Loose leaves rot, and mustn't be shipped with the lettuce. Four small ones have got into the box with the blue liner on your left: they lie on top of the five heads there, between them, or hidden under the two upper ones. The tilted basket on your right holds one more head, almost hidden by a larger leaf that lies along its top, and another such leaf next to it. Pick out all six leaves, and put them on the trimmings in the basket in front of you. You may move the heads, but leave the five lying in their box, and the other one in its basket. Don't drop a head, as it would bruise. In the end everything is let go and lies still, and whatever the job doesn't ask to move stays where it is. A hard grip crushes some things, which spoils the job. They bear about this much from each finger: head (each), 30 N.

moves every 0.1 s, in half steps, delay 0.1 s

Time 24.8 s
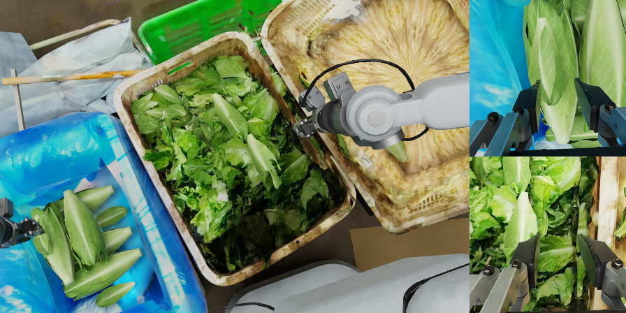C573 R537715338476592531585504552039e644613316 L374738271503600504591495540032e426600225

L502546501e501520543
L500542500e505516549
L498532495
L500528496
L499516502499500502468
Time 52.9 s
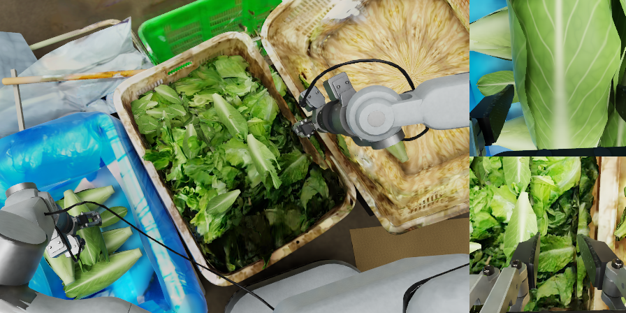C573 R537715338476592531585504553039e644613316 L396762278493600503411495456079e429610248

L499500497500500500488
L498500499500500500488
L504502501501500498488
L506502502501500498488
L507502503501500498488
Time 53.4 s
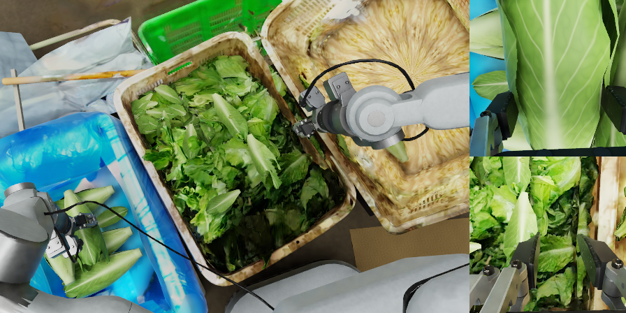C573 R537715338476592531585504553039e644613316 L395762277492600503410494456065e430610248

L507502503501500498494
L507502503501500498494
L508482501501500498494
L508464501501500498504
L507452492
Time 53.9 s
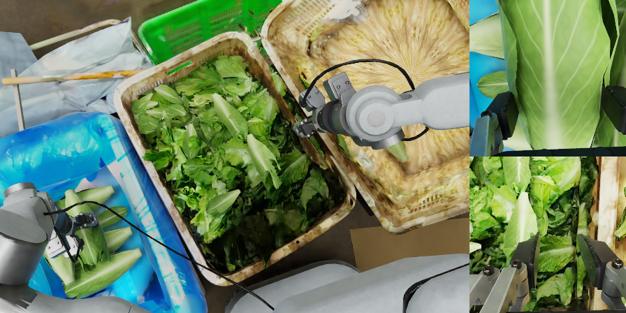C573 R537715338476592531585504553039e644613316 L396760277493600503410495456065e430608248

L508450484e518448492
L516452474e522446493
L517454470
L517464472
L510470478
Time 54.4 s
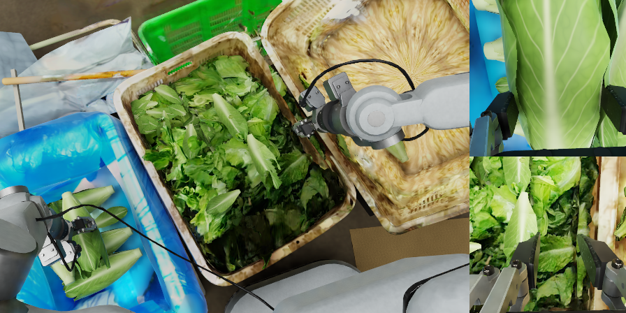C573 R537715338476592531585504553039e644613316 L400749272494600503411496456065e433597245

L504482489
L497492497e510490508
L496496499e508496512
L497498497
hold
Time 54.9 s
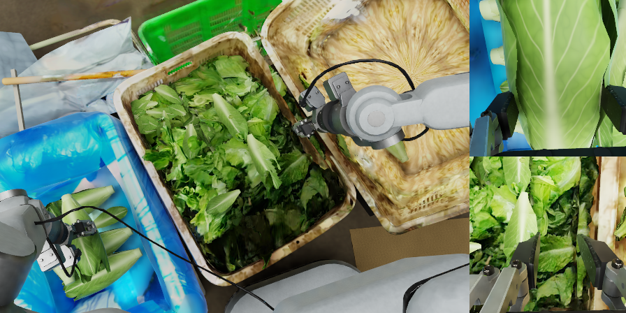C573 R537715338476592531585504553039e644613316 L401747270494600503410496456065e435593244

hold
hold
L500500496499486502500
L502500494499472502500
L508500490499456502500
L509500488500446504500
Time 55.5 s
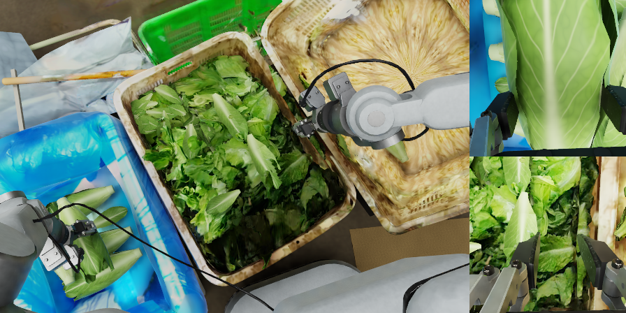C573 R537715338476592531585504553039e644613316 L401747270492600502418495442065e435593244

L510502485499442504500
L510502485499442504500
L507500486500442504500
L510500485500440504500
L510500485499440502500
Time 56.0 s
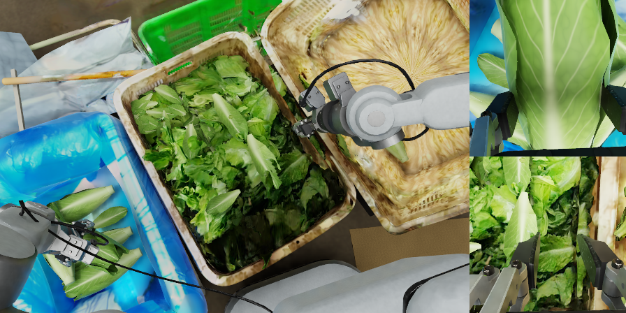C573 R537715338476592531585504553039e644613316 L403747266488599496467492406065e436591243

L509502486499442502500
L507502488500442504500
L511502487500440504500
L512504490501440503500
L512504492501442503500
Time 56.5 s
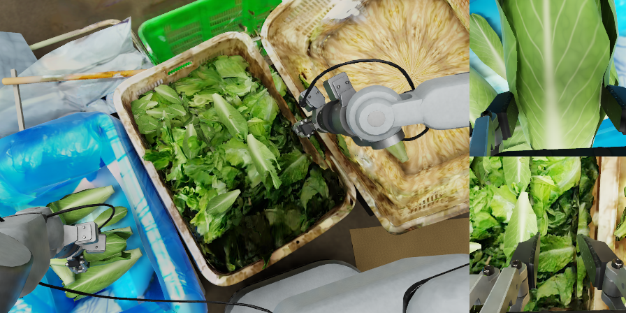C573 R537715338476592531585504553039e644613316 L405748263489599490517492402065e435591241

L509504493501440503500
L510504495501440503500
L508506495501442503500
L508506495501442503500
L508506496499450502500
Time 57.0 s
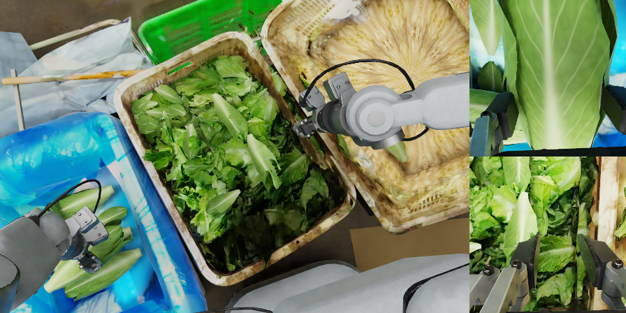C573 R537715338476592531585504553039e644613316 L406749260493599485568494427065e432593236

L506506502501460503500
L504522500501478503500
L506538489500492500500
L506544489e480536497
L501542496e482538497
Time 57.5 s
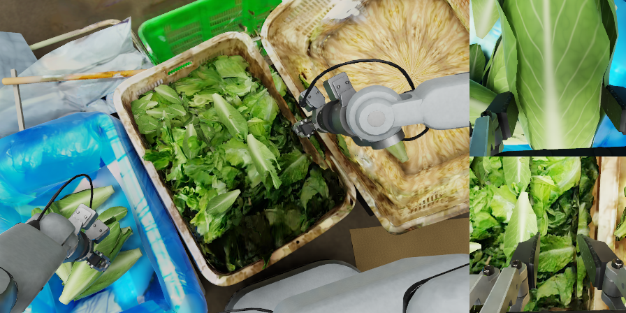C573 R537715338476592531585504553039e644613316 L408755258495598483583494445065e429597233

L499524504
L499508504
L497500503
hold
hold
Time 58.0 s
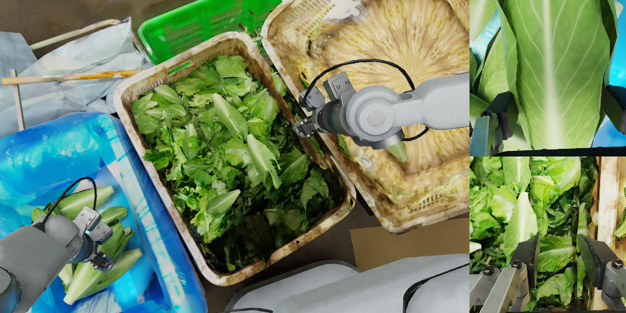C573 R537715338476592531585504553039e644613316 L408759258496598483583494445065e427601233

hold
L497506501
L498512499
L501514498
L500512500
L501512503
L499514502
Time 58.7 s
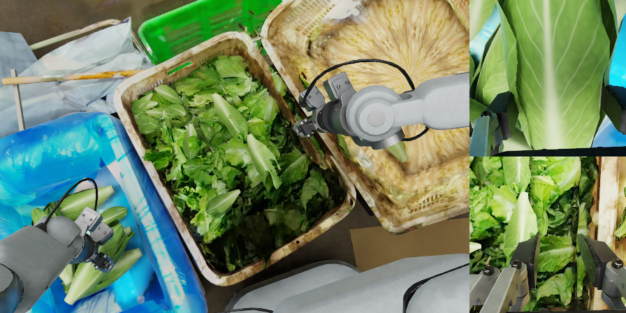C573 R537715338476592531585504553039e644613316 L408761258495598483583494445065e426603234

L502514501
L502514501
L500500500
L500500500
hold
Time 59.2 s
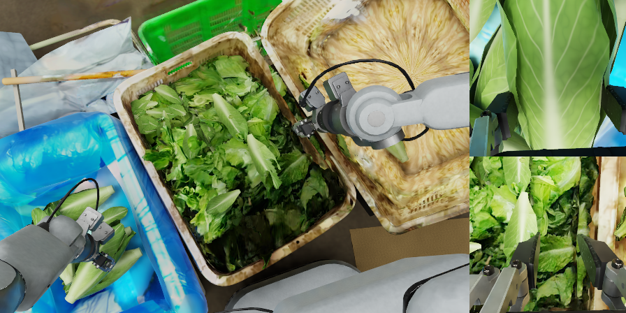C573 R537715338476592531585504553039e644613316 L408763258495598483583494445065e426605234

hold
L500502500500500500523
L500502500500500500523
L502500501500500500518
L502500501500500500505
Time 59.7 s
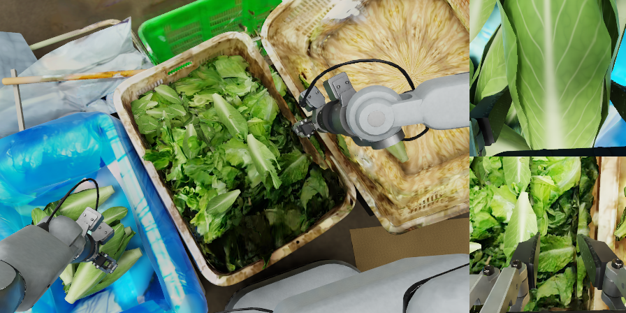C573 R537715338476592531585504553039e644613316 L407763258495598483583495445087e426604234

hold
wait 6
L500474500503508497500
L500448500507518494500
L490424526511532487494
L483414551515544482494
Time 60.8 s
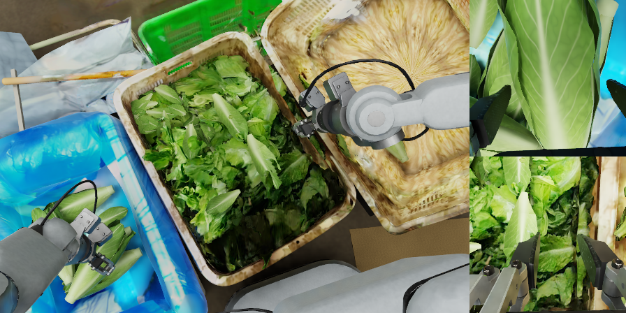C573 R537715338476592531585504553039e644613316 L409755260500599487574491434086e427601233

L459444592518544485488
L449482613517540489488
L457522616515538488488
L465546606513536488488e479596552
L477570566507520494488e484592548
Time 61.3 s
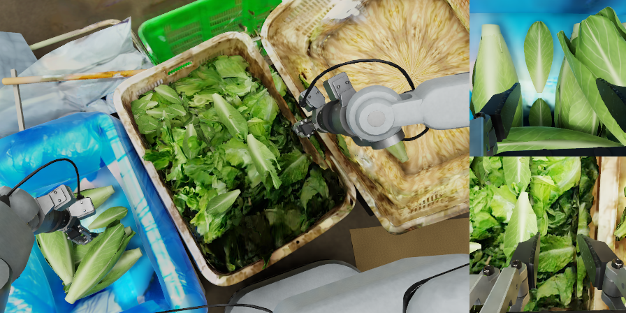C573 R537715338476592531585504553039e644613316 L403750283511599499545494411069e427604236

L489582534503504499488
L501570509500500500488
L503550503499500502488
L499524502500500500488
L500508500500500500488
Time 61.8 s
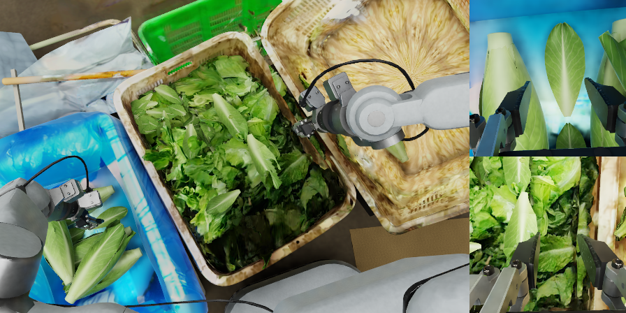C573 R537715338476592531585504553039e644613316 L402766290512599501541496409049e425619244

L496500500500500500488
L496500499500500500490
L496500499500500500494
hold
hold
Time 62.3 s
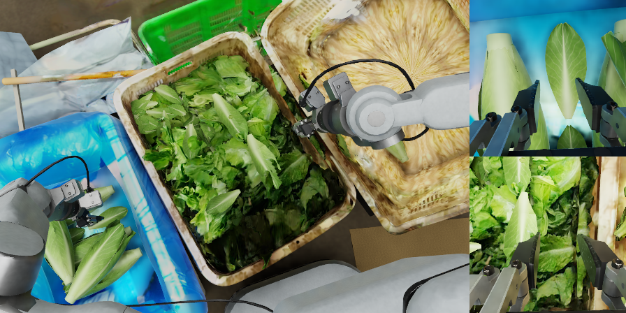C573 R537715338476592531585504553039e644613316 L402766291512599501541496409034e425620245

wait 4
L502504501
L504510501
L505514504
L505514508501498498500
L505514508
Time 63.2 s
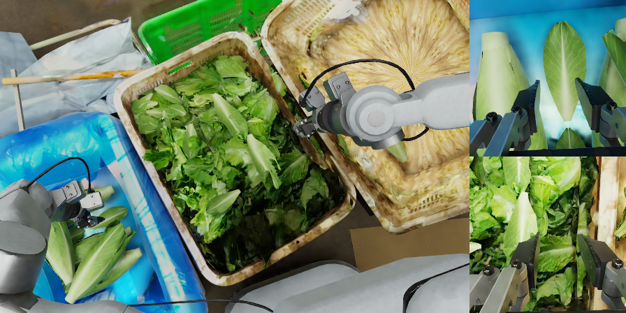C573 R537715338476592531585504553039e644613316 L402768290513599501541495409034e425622246

L504514506
L506510507
L504510506
L504514506
L502516505
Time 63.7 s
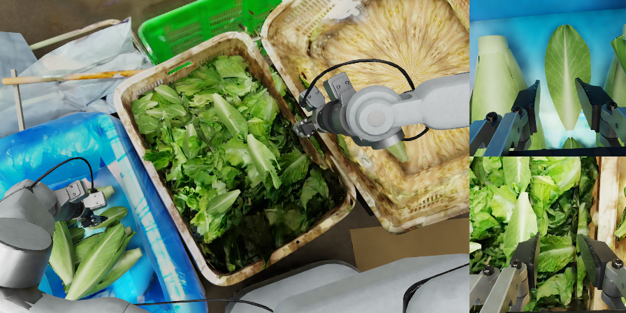C573 R537715338476592531585504553039e644613316 L403771291513599501541495409034e425624247

L504514506
L502514505
L502510505
L502506505
L502506505
